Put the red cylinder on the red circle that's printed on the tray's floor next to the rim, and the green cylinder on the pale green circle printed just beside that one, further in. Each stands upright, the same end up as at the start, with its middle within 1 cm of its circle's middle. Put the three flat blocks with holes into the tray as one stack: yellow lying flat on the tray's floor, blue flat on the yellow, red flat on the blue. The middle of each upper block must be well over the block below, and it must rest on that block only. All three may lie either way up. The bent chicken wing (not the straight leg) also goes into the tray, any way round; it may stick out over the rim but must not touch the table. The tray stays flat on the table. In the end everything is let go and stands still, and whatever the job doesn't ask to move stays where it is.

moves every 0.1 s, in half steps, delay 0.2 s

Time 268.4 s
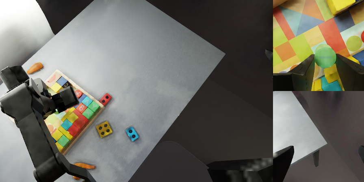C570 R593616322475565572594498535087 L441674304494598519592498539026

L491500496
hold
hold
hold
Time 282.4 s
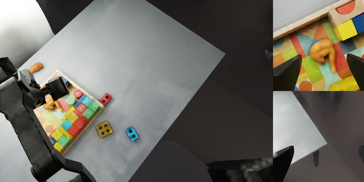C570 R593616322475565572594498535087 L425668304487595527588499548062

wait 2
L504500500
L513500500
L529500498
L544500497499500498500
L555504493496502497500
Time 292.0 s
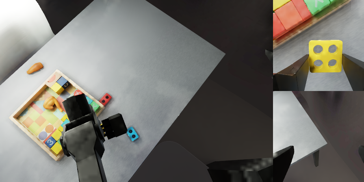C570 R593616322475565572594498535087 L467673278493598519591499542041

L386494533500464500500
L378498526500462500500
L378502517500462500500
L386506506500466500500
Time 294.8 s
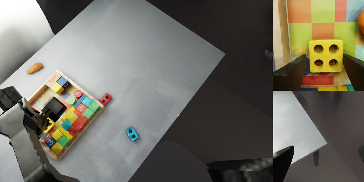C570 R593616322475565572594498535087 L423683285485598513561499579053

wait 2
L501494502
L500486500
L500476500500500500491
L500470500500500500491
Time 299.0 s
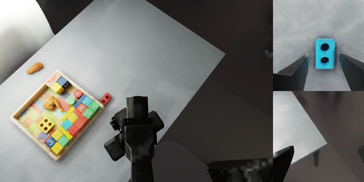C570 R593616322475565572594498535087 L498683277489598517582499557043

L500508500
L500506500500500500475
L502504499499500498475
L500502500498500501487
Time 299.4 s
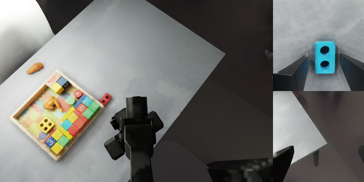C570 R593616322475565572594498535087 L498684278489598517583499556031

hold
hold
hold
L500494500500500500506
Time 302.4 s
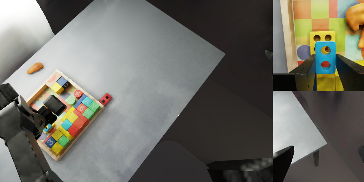C570 R593616322475565572594498535087 L425673283485598513562499578024

hold
hold
L496510505
L493520508500498500500
L492524506
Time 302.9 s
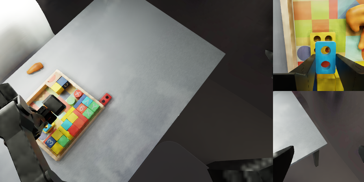C570 R593616322475565572594498535087 L425674284485598513562499578024

L492520506
L492518506500498500500
L494516506
L497512504
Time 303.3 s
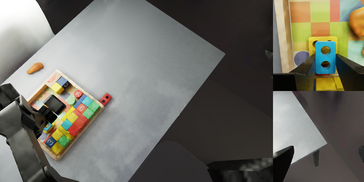C570 R593616322475565572594498535087 L424679285486598513561499579024

L498508501
L500506500500500500514
L500502500500500500513
L502502499500500500509
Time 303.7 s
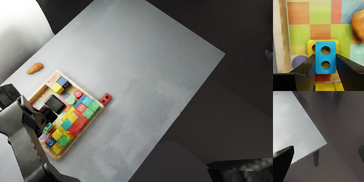C570 R593616322475565572594498535087 L423680286485598513561499579027

hold
hold
hold
hold
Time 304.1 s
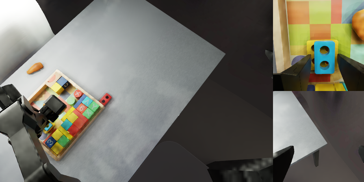C570 R593616322475565572594498535087 L423681285485598513561499579036

hold
L499492498
L500482500
L500472500500500500508
L498468501501500502508
L498468501
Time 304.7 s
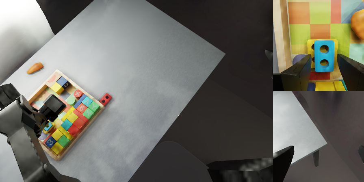C570 R593616322475565572594498535087 L423678285486598513561499579040

L501476502
L500486500
L498496501
hold
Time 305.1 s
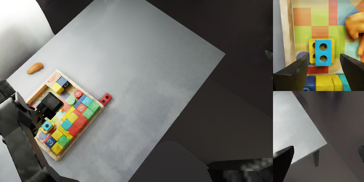C570 R593616322475565572594498535087 L423673285485598513561499579043

hold
hold
hold
L504500503500502500500
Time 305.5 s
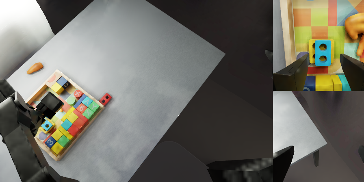C570 R593616322475565572594498535087 L423673286485598513561499579043

L512500510499512498500
L526500518497524499500
L538500525497538499500
L549502533497548499500
L559500539497556499500
L566500540497564499500
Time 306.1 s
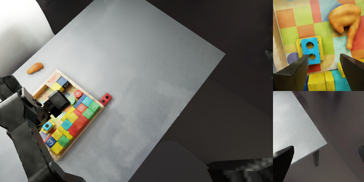C570 R593616322475565572594498535087 L430674290489598514577499563043

L574500542497570499500
L578500540498572501500
L581500538500572500500
L582500536500572500500
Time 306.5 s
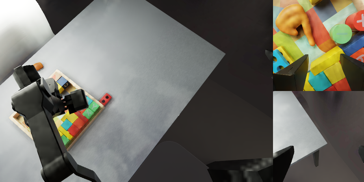C570 R593616322475565572594498535087 L445674298498599516598499522043

L579498530502572499500
L575500526503566501500
L570500522503560501500
L561500517503552501500
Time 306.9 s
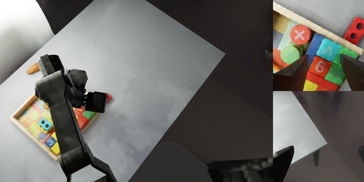C570 R593616322475565572594498535087 L461674304507598517596498473043

L550498514504544500500
L537498510502534499500
L522498504502520499500
L510498502500508500500
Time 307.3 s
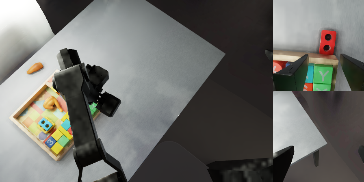C570 R593616322475565572594498535087 L471674306513598516583498444043

hold
hold
hold
hold
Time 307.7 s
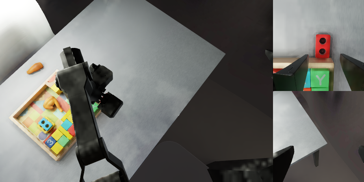C570 R593616322475565572594498535087 L472673306513598515581498442043

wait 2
L501512502
L502524504502502499500
L505530504500504500500
L505530504500506500500
L506530503
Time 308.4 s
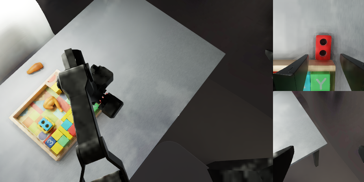C570 R593616322475565572594498535087 L473677307514598515581498441043

L504530503500504500500
L504532503500504500500
L504524503
L501516502
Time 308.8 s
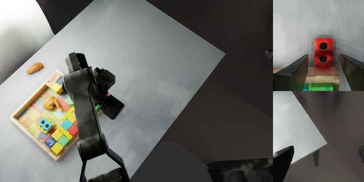C570 R593616322475565572594498535087 L473683307514598515579498439043

L501508502
L500504500500502500475
L502504499500502500475
L502504499500500500487
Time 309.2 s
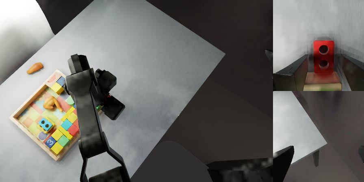C570 R593616322475565572594498535087 L473684307514598516579499438032

L501504497499500498495
L501504497497500499495
L502502499498500501495
L505498502500500500505
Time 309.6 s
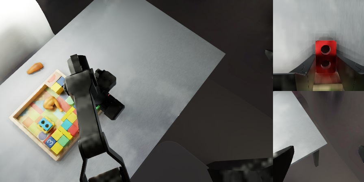C570 R593616322475565572594498535087 L473684307514598516578499438024

L508490502
L507482501
L503472501
L496464502
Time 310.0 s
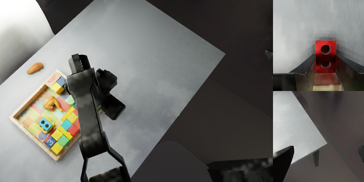C570 R593616322475565572594498535087 L475684307514598514578498437024

L499464503
L499466503
L499466503
L499466503
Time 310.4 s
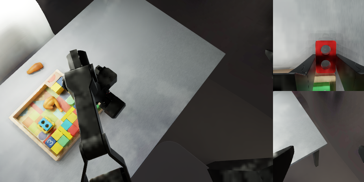C570 R593616322475565572594498535087 L475678308514598515578498438024

L499468503
L498482501
L500492500
hold
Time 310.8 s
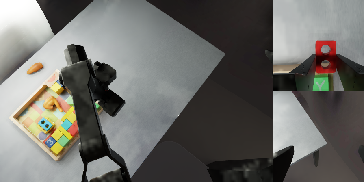C570 R593616322475565572594498535087 L475673308514598515578498438024

hold
L499496503
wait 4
L475500495500490500500
L412502474500464500500
L339502440499432498500
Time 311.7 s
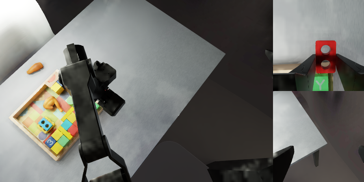C570 R593616322475565572594498535087 L474672308514598515579498439024

L293506404499410498500
L295504383500406500500
L332504383500418500500
L395502418500446500500
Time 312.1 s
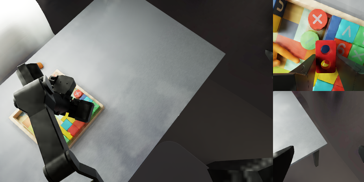C570 R593616322475565572594498535087 L437673292504598520599498490024

L458500463500476500500
L494502492
hold
hold
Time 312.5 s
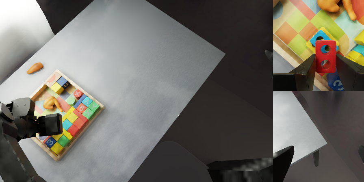C570 R593616322475565572594498535087 L424673281499598520599499514024

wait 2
L499510507
L499518514
L498524517
L498518513
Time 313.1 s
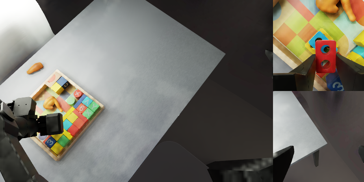C570 R593616322475565572594498535087 L424675283499598520599499514024

L497512506
L498508501
L500506500500500500514
L500504500499500498513
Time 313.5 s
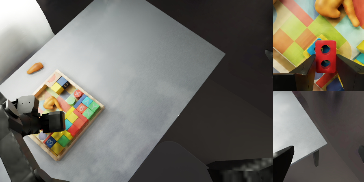C570 R593616322475565572594498535087 L424678284499598520599499513024

L500502500499500498509
hold
hold
hold
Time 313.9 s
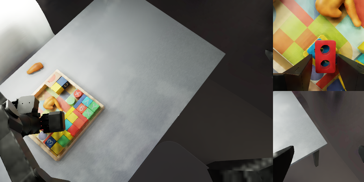C570 R593616322475565572594498535087 L424678284499598520599498513036

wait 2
L500492500
L500484500
L500474500501500502540
L501470497501500502540
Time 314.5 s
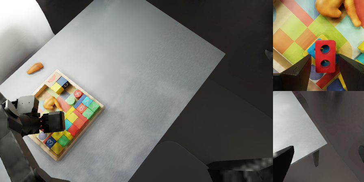C570 R593616322475565572594498535087 L424677284499598520599498514036

L500468496500500500537
L500470496500500500515
L498468496
L499476498
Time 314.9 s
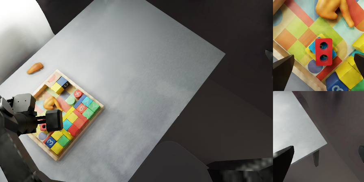C570 R593616322475565572594498535087 L424671284499598520599498514085

L501474497
L500472496
L501468497
L500468496
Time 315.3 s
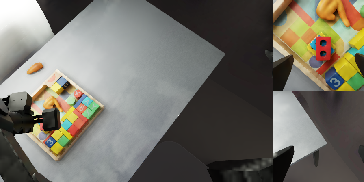C570 R593616322475565572594498535087 L424666283499598520599498514085

L500470496
L500476496
L499488498
hold
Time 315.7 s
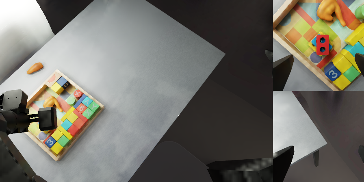C570 R593616322475565572594498535087 L424660283499598520599499514085

hold
hold
hold
hold
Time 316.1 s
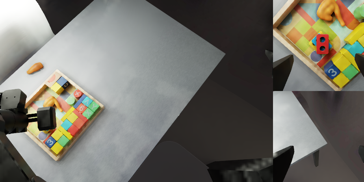C570 R593616322475565572594498535087 L424660283499598520599498514085

hold
hold
hold
hold
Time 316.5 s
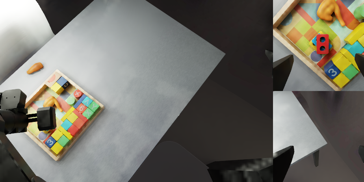C570 R593616322475565572594498535087 L424660283499598520599498514085

hold
hold
hold
hold
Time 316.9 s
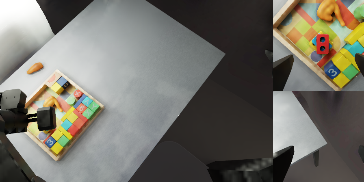C570 R593616322475565572594498535087 L424660283499598520599498514085

hold
hold
hold
hold
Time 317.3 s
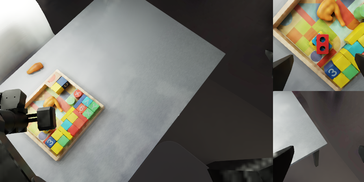C570 R593616322475565572594498535087 L424660283499598520599498514085

done
